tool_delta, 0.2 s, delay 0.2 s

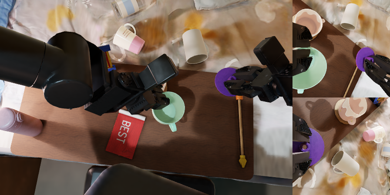R 262 701 244, -37 85 38, 72 0 70, 21. L 43 666 186, 48 84 23, 44 0 -90, 4. Camera 925, 0 97 26, 100 0 0

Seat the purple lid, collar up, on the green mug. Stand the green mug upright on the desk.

R500500500500500500479 L516507546500500500496
